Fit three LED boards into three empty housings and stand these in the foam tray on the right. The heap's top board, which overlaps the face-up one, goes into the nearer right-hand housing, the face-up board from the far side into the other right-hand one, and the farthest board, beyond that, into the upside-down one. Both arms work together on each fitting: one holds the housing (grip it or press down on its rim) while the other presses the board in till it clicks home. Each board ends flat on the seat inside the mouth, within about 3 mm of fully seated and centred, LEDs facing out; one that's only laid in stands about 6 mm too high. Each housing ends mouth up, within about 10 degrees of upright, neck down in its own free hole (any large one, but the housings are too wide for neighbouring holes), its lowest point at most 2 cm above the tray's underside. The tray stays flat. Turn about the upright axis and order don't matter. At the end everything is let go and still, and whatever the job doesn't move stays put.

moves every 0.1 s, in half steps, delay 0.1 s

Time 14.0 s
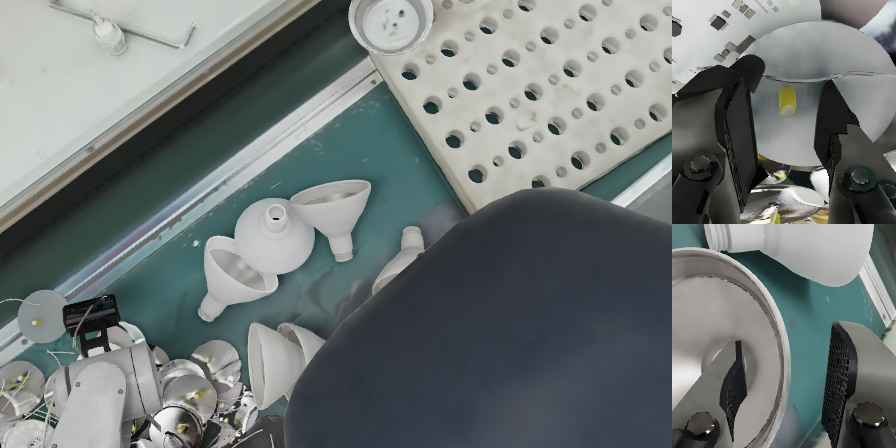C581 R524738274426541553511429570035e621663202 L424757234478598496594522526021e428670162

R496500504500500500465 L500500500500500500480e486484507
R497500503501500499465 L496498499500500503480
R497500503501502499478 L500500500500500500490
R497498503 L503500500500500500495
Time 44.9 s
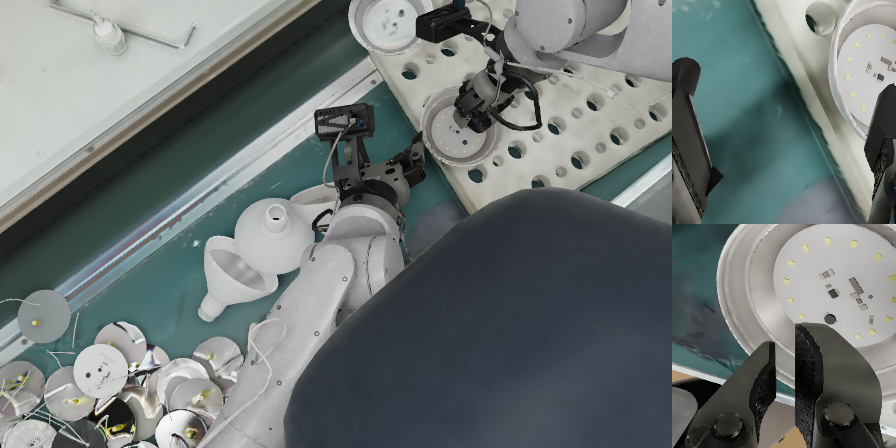C581 R539731320467592479579539548026e628650303 L516727315523560576592462502078e460692199

R462486483495516493508 L433472489497498503508
R459488480494516495500 L431470490499498504500
R456492480494516495500 L433472489496498504500
R458496479494518492500 L433472489
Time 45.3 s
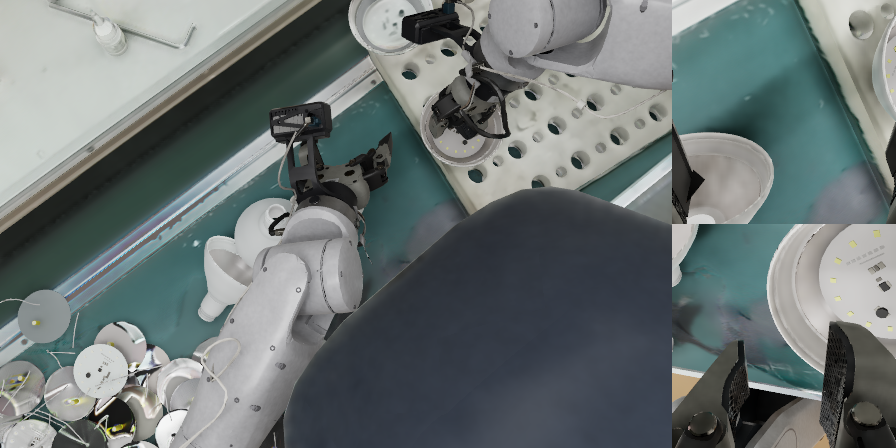C581 R533729317470593480587535535033e624655304 L503722312521563575593464504086e452689195

R456498477494518492500 L433470489497498503500
R455502476493518493500 L432482480496498504500
R453504477493518493500 L433488473496498504500
R456510480494520492500 L437504463493498505500
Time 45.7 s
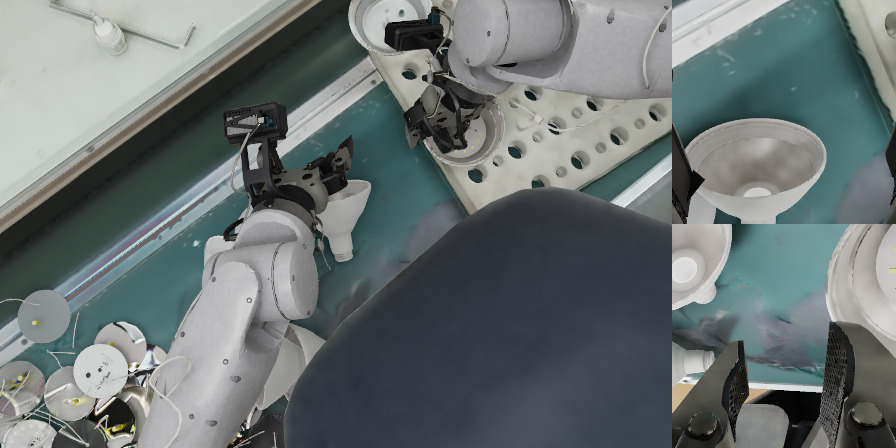C581 R523730311472593477592533521033e616658308 L490718308519565573594466506086e445686191

R467512495498524487500e441396570 L441508461493498505500e480492459
R470516500499526483500e436416558 L446518455492498506500e486496453
R467518501499526483500e432442544 L447524451492498506500
R470514500499518489500 L449526449492498506500
